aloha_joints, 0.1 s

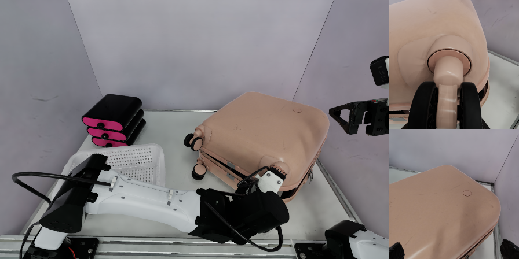R joints 24 45 87 -67 12 2, 193 -357 423, 89 18 -42, 22 -98 4, 91. L joints -91 126 103 -8 -47 -17, 111 -184 211, 72 -60 -35, -67 -73 -12, 49. Camera -174 15 670, 75 0 -66, 1 -100 2
[-1.587, 2.203, 1.792, -0.144, -0.815, -0.296, 0.54, 0.425, 0.785, 1.514, -1.167, 0.205, 0.043, 1.00]

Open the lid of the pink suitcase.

[-1.557, 2.061, 1.787, -0.136, -0.764, -0.385, 0.48, 0.425, 0.785, 1.514, -1.167, 0.205, 0.043, 1.00]
